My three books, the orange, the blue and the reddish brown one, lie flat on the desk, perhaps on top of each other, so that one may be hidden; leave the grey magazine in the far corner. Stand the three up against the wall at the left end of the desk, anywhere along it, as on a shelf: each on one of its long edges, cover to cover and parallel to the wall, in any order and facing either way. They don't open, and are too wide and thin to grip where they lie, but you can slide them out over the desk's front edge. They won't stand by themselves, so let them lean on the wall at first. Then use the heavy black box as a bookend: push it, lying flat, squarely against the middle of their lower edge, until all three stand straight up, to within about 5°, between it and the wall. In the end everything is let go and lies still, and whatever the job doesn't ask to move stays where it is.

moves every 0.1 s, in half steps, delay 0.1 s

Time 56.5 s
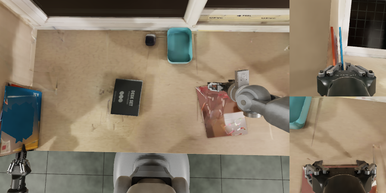C582 R580726297496592540599499511098e625586227 L358701222502501600599490498012e418643112

R501508485 L497502424
R503506473 L497502424
R505504457 L497504454
R507504446 L499506481
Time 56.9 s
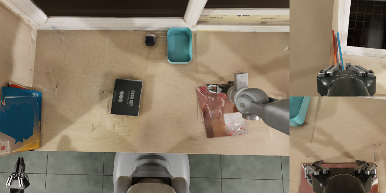C582 R580727295496591541599499511099e625587226 L358701209501502600599490499012e420640109

R507504440
R507506440
R505506440
R505504440
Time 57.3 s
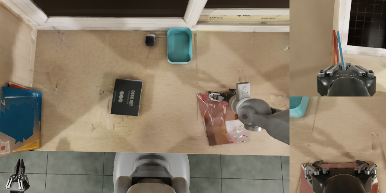C582 R582727286496591541599499511099e629587221 L358701208501502600599490499012e420639108

R506504438
R507504440
R505506440
R505504440
